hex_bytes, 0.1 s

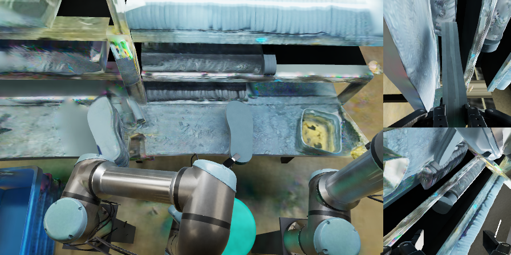R 571 695 295, -59 2 81, -56 -73 -39, 88. L 192 894 316, 73 1 68, 2 -100 -1, 27. Camera 962, 2 89 45, 100 -2 0

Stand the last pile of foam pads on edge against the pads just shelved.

8008008008008008000007A390587287E7E38FFFFF
